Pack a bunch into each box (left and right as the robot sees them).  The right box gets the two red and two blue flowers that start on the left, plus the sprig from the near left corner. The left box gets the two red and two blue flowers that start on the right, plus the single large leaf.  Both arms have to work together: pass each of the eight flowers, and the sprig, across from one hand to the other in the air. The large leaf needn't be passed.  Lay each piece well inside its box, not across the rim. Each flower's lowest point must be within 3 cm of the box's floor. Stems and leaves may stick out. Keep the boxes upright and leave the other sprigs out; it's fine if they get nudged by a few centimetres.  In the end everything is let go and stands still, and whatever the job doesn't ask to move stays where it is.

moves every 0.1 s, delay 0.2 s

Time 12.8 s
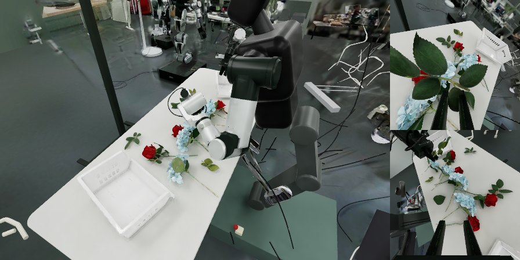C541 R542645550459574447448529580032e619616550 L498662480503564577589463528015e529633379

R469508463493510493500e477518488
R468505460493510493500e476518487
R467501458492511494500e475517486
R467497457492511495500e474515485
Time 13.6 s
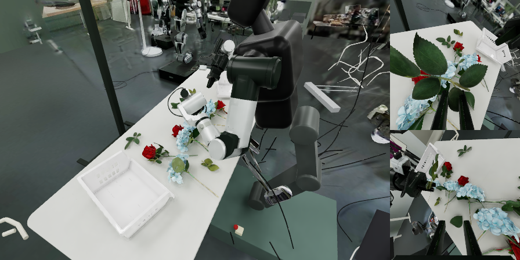C541 R518649519457572445487555582032e601629540 L498662480503564577589463528015e529633379

R479486464494506499500e480506487
R482486468494506499500e483505489
R486487474495504500500e486504490
R490490481497503500500e489502493
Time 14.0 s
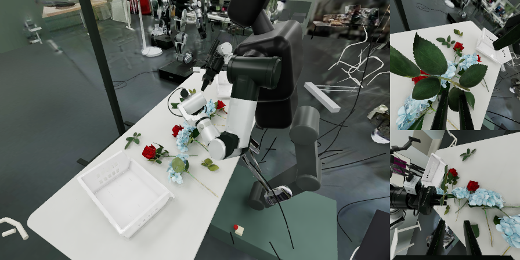C541 R509645504454568443499563577032e593632534 L498662480503564577589463528015e529633379

R494494488e493501496
R497497494e497501498
R499498498
hold
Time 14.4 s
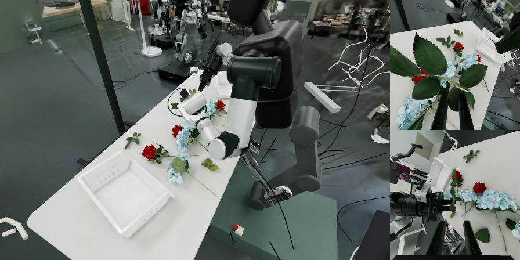C541 R506642498452567443502566575032e589633532 L498662480503564577589463528015e529633379

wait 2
R489511490499500500500e496503492
R473533471e489508477
R473540463e488509473
R488521476e494505485
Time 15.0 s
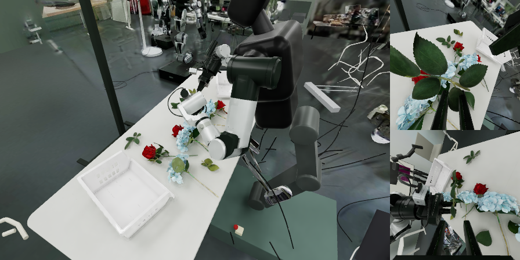C541 R502645495451566443502566575032e588634530 L498662480503564577589463528015e529633379

R497505493
hold
hold
hold
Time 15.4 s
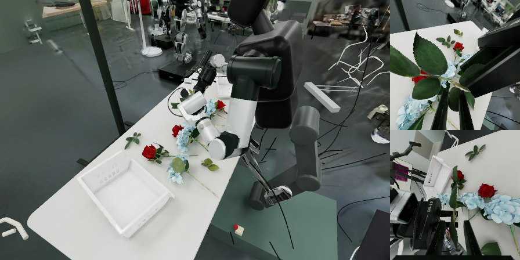C541 R497653487452566442502567574032e585636524 L498662480503564577589463528015e529633379

R500500500501500501468
R500500500501500501468
R500500500500500500481
R501499498
R501498498
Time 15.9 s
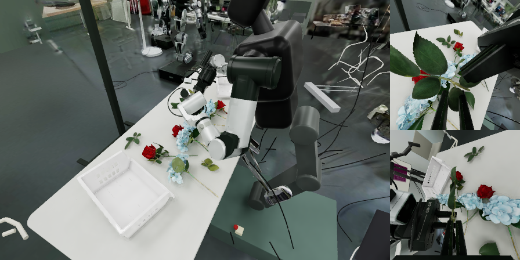C541 R497653488451567443502566575003e586636524 L498662480503564577589463528015e529633379

R501498498
R500498498
R500498498
R500498498
R500498498
R500498498
R500498498
R500498498
R500498498
R500498498 L500499499500500500518
R500498498 L500498498500500500518
R500499499 L499488490500500500514
L499478482
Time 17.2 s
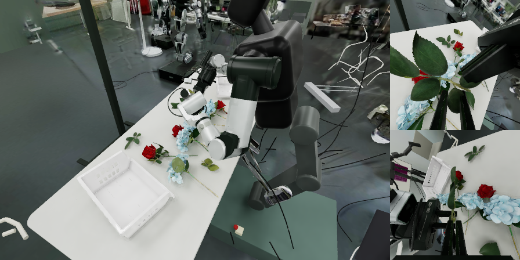C541 R497653487452566443502566575002e586636524 L498662480503564577589463528024e529633378

L498467471
L498460465
L498475477
L499493492
